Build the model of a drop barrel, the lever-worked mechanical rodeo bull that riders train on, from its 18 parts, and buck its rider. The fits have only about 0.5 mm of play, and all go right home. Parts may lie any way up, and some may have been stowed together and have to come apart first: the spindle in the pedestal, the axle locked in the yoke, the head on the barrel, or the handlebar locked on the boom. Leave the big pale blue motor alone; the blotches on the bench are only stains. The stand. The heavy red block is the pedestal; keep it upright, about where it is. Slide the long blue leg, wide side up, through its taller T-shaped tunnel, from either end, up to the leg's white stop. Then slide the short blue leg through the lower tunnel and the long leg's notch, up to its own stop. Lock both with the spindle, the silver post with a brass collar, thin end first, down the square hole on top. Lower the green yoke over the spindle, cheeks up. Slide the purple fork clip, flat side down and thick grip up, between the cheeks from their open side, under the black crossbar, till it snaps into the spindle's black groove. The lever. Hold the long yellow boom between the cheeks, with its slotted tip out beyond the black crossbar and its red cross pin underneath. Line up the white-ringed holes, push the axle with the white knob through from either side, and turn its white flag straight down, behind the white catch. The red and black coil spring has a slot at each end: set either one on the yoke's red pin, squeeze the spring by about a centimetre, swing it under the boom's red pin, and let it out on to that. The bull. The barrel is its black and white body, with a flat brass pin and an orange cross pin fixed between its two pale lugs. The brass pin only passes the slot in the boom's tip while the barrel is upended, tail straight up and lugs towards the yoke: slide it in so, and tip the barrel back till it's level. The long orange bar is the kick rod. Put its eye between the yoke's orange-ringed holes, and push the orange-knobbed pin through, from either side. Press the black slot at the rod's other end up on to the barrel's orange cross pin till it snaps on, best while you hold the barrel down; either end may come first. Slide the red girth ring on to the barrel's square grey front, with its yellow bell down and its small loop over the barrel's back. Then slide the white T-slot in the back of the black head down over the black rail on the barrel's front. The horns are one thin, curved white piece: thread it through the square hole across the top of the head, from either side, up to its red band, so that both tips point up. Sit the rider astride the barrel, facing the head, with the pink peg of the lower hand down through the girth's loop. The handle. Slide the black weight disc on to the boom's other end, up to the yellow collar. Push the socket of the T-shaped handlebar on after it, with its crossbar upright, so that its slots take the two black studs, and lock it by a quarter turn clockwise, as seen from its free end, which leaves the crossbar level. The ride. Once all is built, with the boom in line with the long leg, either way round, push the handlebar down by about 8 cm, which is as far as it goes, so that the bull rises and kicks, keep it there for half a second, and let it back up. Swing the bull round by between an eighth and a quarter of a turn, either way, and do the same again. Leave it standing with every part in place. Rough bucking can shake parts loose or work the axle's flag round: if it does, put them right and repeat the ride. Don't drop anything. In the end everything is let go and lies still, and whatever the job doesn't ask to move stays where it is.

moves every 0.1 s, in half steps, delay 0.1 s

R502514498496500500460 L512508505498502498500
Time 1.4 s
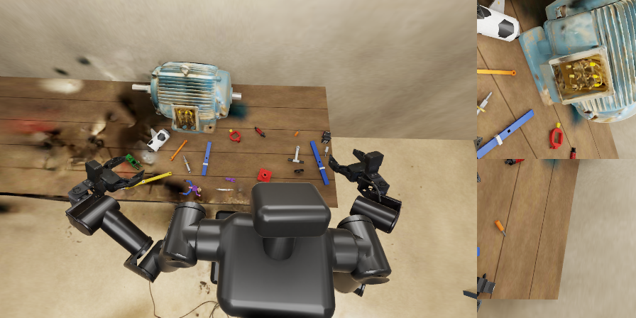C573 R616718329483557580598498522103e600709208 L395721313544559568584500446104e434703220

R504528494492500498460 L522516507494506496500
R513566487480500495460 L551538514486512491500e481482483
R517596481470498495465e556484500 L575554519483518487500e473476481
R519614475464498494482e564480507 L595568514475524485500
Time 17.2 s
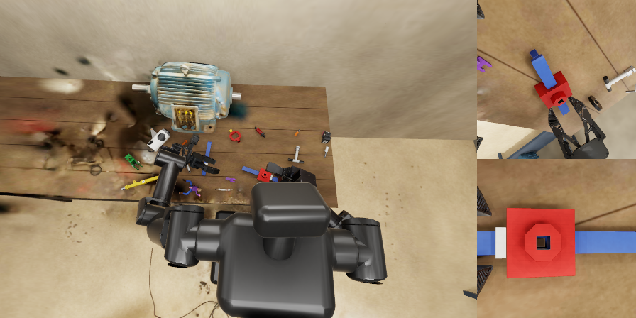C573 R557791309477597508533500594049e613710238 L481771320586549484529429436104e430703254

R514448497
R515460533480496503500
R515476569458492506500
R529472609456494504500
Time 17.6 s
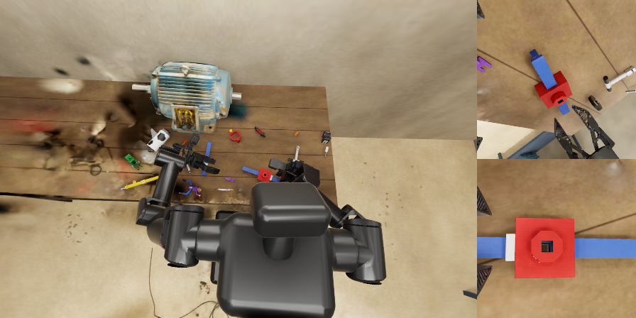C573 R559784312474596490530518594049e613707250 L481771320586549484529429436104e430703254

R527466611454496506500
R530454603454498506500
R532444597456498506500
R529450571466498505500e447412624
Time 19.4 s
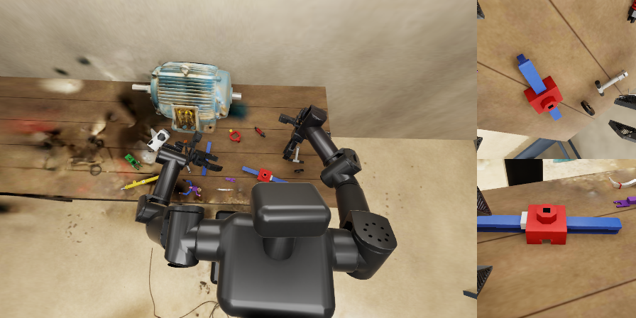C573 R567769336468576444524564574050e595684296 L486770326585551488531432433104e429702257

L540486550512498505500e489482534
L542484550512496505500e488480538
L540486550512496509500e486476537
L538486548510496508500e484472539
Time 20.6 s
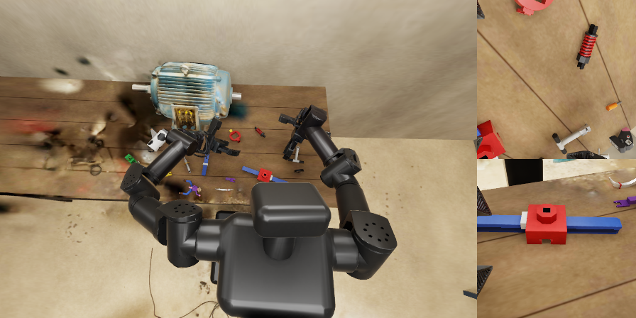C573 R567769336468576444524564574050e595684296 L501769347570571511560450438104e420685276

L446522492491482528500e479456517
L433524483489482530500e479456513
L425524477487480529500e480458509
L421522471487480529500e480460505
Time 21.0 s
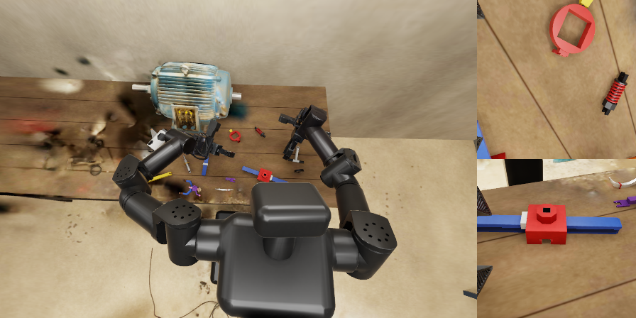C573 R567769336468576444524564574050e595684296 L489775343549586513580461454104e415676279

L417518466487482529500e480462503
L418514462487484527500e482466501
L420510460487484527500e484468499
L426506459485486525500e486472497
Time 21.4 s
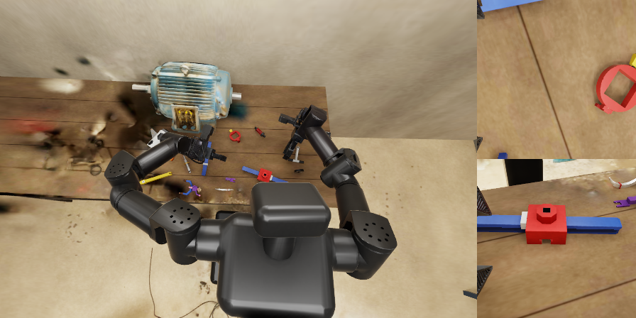C573 R567769336468576444524564574050e595684296 L474779336531594510591473467104e412670279

L436502463487488521500e488476497
L443500467489488518500e488480495
L453500472491492514500e490484494
L467500479494494510500e492488496
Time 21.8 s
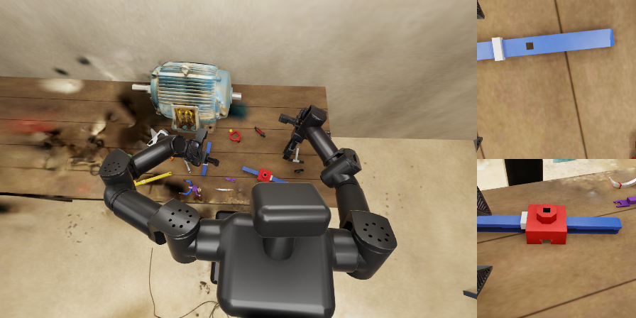C573 R567769336468576444524564574050e595684296 L461780328515599502597485478104e410665279

L481498485496496506500e496492496
L492498496e496496498
hold
hold
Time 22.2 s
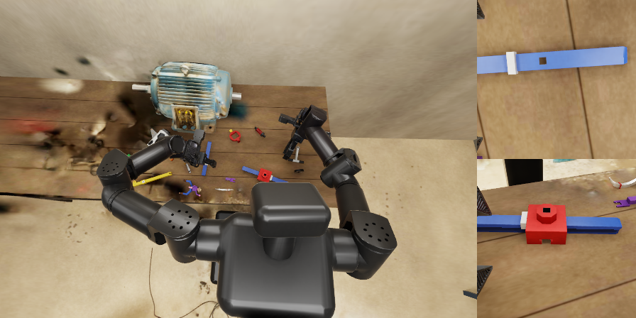C573 R567769336468576444524564574050e595684296 L459780326513599501597487480104e409664279

hold
L498502496
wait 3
L498500500500498504500e500496502
L492498500499492514500e503490512
L486494499499488520500e507486520
L488492499499490518500e505486518
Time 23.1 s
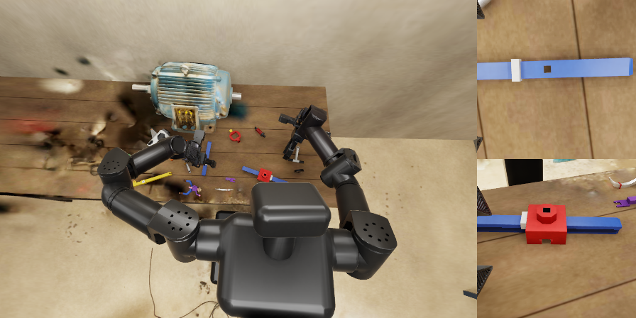C573 R567769336468576444524564574050e595684296 L457780325506600500599494485104e409663280

L494494504500496508500e504492510
L502496504
hold
hold
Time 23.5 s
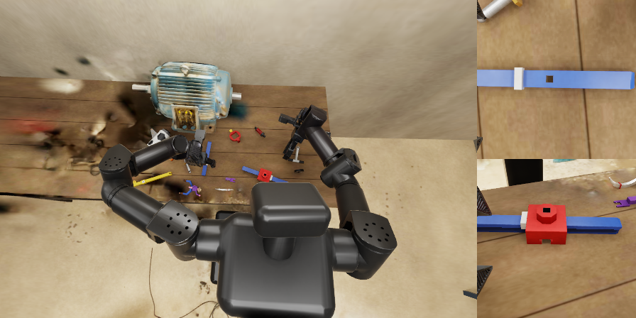C573 R567769336468576444524564574050e595684296 L455779325500600500599500488104e410662282

hold
L500500502500500500460
L500500502500500500460
L502500500500500500460
L502500500500500500466
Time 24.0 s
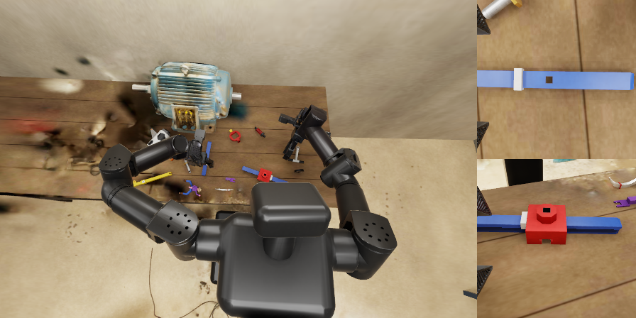C573 R567769336468576444524564574050e595684296 L455779325500600500599500488075e410662282

L502500500500500500482
L502500500500500500490
hold
hold
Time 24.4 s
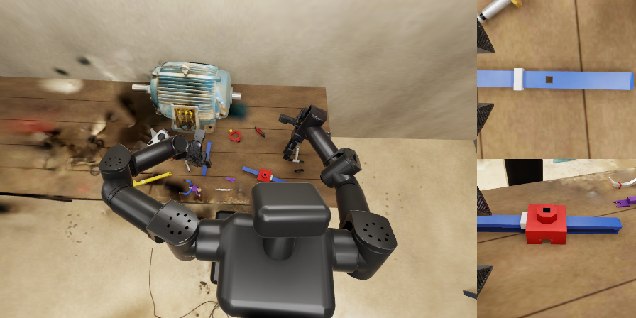C573 R567769336468576444524564574050e595684296 L455779325500600500599500488049e410662282

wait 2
L500524500
L500546498
L498554492
L498552492
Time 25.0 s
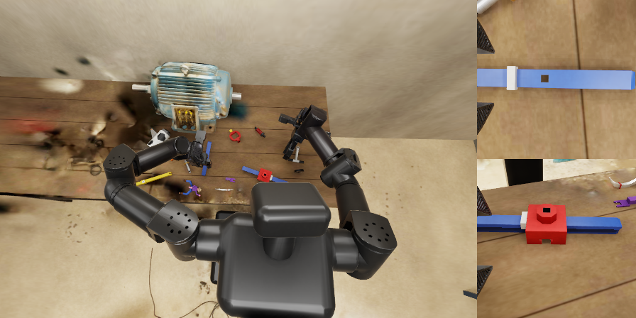C573 R567769336468576444524564574050e595684296 L456784326500600500599500488049e412664283

L498544494
L498536494
L498526498
L498520498
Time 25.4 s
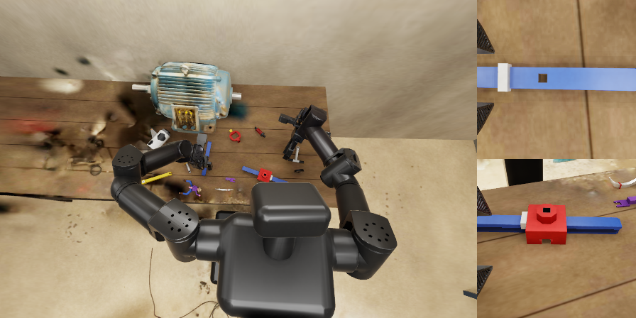C573 R567769336468576444524564574050e595684296 L456792325500600500599500488049e414668285

L498512498502500500460
L498506498500500500460
L498502496500500500462
L498500500500500500480
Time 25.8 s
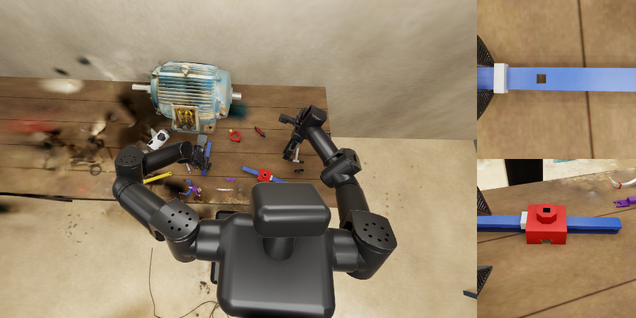C573 R567769336468576444524564574050e595684296 L456794325500600501599500488022e415669285

L498500498500500500479
L498500498500500500479
hold
hold
L496502500
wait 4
L498494500
L498486500
L504468498
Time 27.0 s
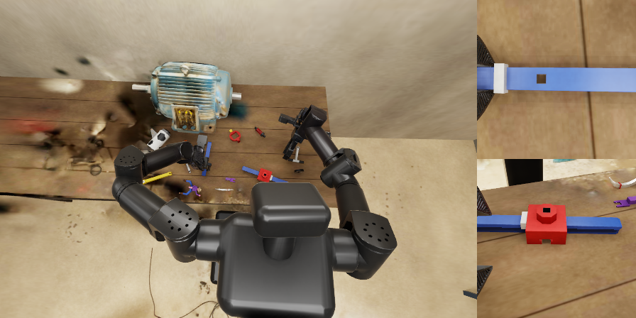C573 R567769336468576444524564574050e595684296 L455794324500600500599500488022e415668284

L512454497
L555452472500506500490
L593458444500510500490
L613462425498512496490
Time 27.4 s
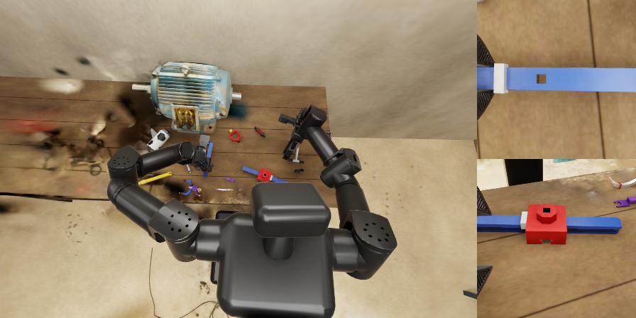C573 R567769336468576444524564574050e595684296 L465785318499600501599501485022e413667283

L610464417496510498490
L604468410498510498490
L602470404498512496490
L597480396498512498490
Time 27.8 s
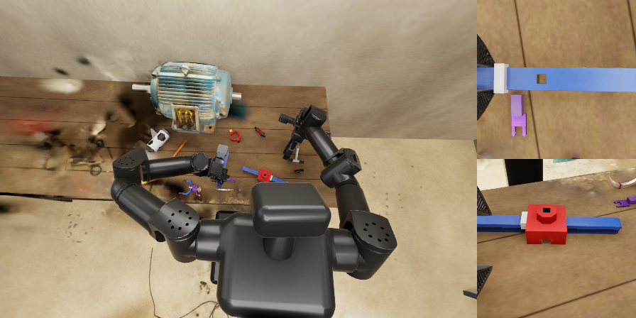C573 R567769336468576444524564574050e595684296 L483779304499600500598501480022e415670283

L597488394498512498490
L599506390498512498490
L599518392500512496490
L601526388498510496490
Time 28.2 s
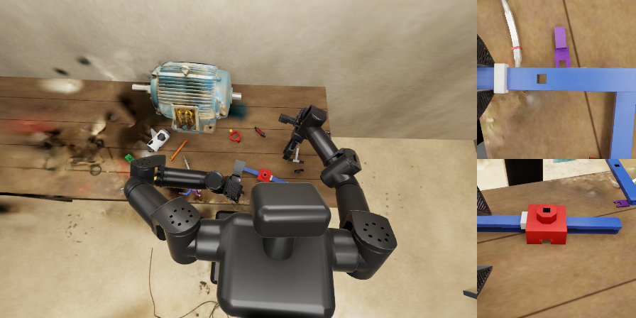C573 R567769336468576444524564574050e595684296 L501778285499600502596501473022e423680285

L599530388498510498490
L596544408496510498490
L589554424494508498490e600558502
L552548462e568530507
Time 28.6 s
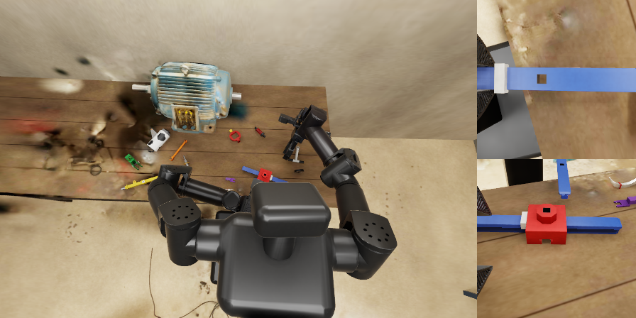C573 R567769336468576444524564574050e595684296 L520785267500600501595500468022e438695284

L519538485
L500526500
L500516500
L502506500
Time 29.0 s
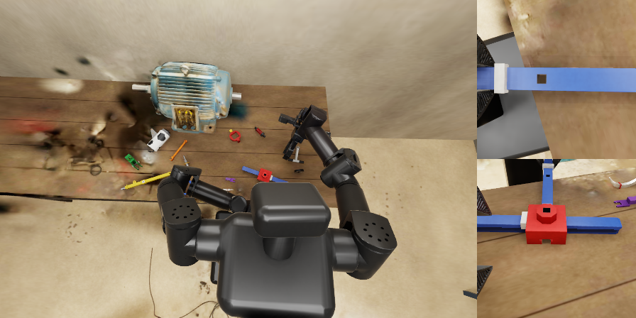C573 R567769336468576444524564574050e595684296 L524792264501600500594500467022e445698284

hold
hold
hold
L506502506496500502508
L507504516494500502500
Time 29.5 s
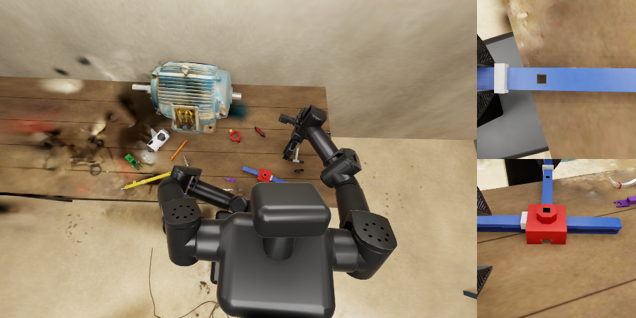C573 R567769336468576444524564574050e595684296 L524793263500600499594500467022e446698285

L509500524
L505500520
L505500512
L506498510500498500500e509492514
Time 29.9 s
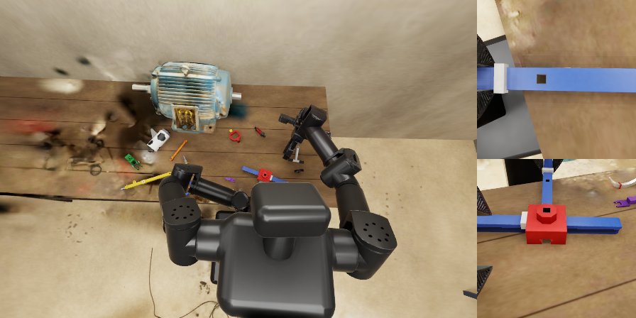C573 R567769336468576444524564574050e595684296 L525794266499600498594500467022e447698286

L504498508e509490516
L502498508502502500500
L502498506
L502498504500504500500
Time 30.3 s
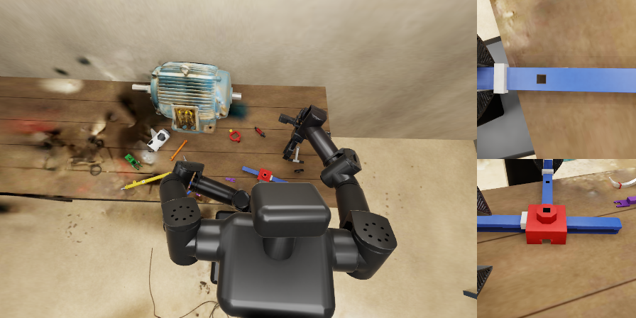C573 R567769336468576444524564574050e595684296 L525793267499600498594500467022e448696288

L502500504
L504500504500498500500
L506498508
L505498512e509488516
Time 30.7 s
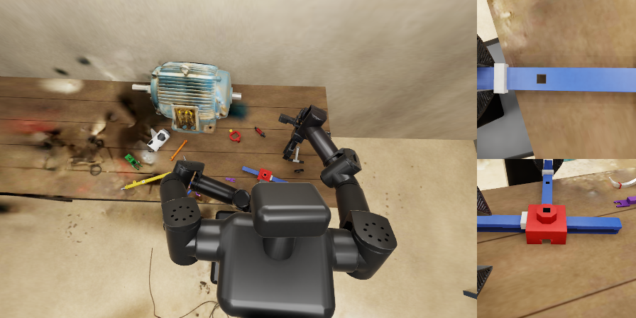C573 R567769336468576444524564574050e595684296 L526793268499600497594500467022e449696289

L505500512e507488516
L503500512
hold
hold
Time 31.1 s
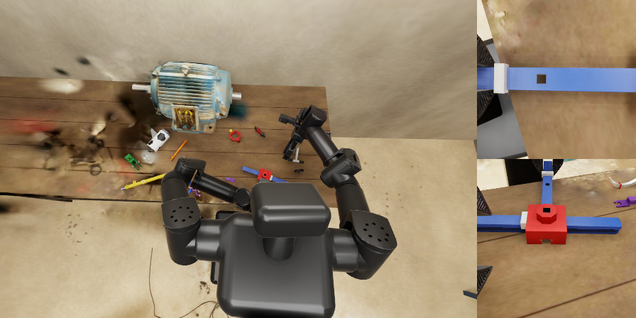C573 R567769336468576444524564574050e595684296 L526793269499600498594500467022e450695291

hold
L507500518
L512500535
L518498549
L518498551
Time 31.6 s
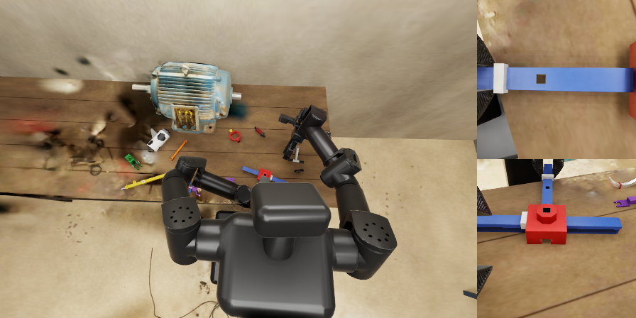C573 R567769336468576444524564574050e595684296 L527794273499600497594500467022e451694292

L518498549
L518498549
L518498549
L520498551
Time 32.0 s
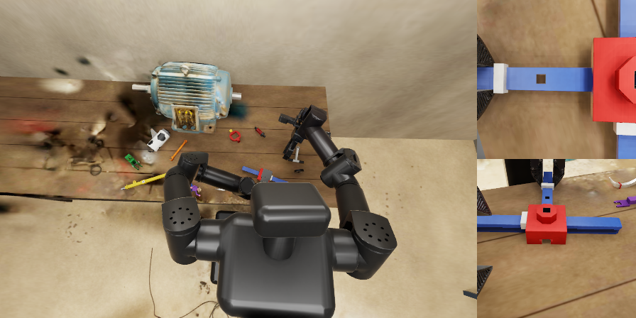C573 R567769336468576444524564574050e595684296 L531794283499600497594500467022e455692296

L520498549
L518498549
L518498549
L518498551
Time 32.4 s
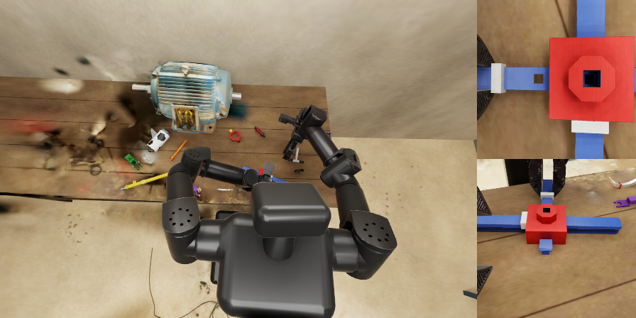C573 R567769336468576444524564574050e595684296 L533794290499600497594500467022e458690298

L518496547
L516498543
L513498533
L509498526
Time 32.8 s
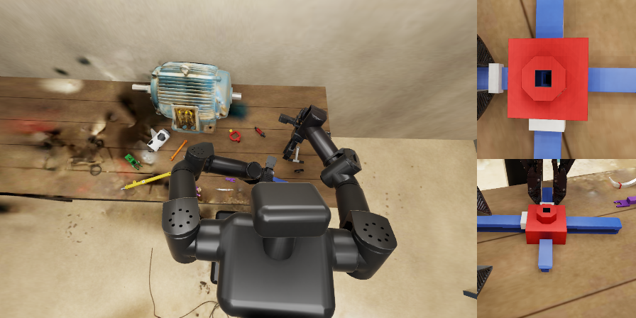C573 R567769336468576444524564574050e595684296 L536794298499600497594500467022e462688301

L507498518
L504498510
hold
hold
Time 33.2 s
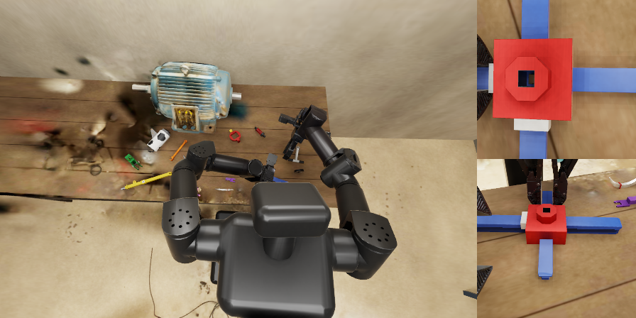C573 R567769336468576444524564574050e595684296 L537794301499600498594500467022e463687301

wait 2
L502498502500500498526
L502498502500500498526
L498500500500500500520
L498500500500500500508
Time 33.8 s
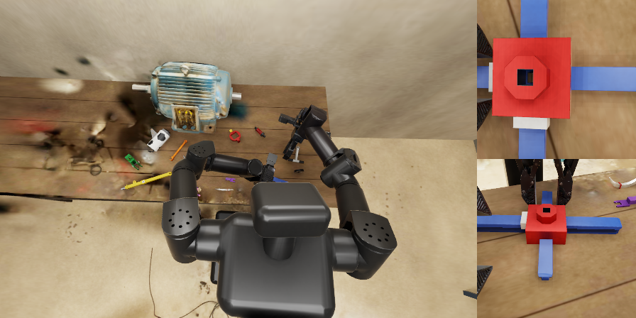C573 R567769336468576444524564574050e595684296 L537794301500600498594499467043e463687301

hold
hold
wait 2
L500492500
L500484500
